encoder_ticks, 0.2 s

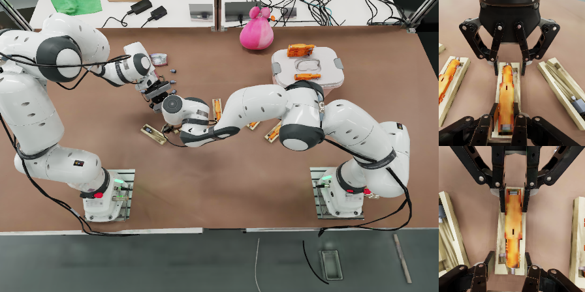R joints 70 57 0 -71 -17 139 50, 289 221 19, 22 14 -97, 53 -85 0, 46. L joints -10 26 -12 -127 -30 125 149, 365 267 32, -51 -34 -79, -54 84 -1, 24. Camera -233 21 1052, 38 -1 -93, -2 -100 0
2844,2692,2053,1235,1855,3634,2621,46,1937,2340,1911,607,1701,3475,3745,24

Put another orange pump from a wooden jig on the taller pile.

2845,2693,2053,1238,1855,3633,2619,5,1964,2346,1884,610,1716,3475,3735,0
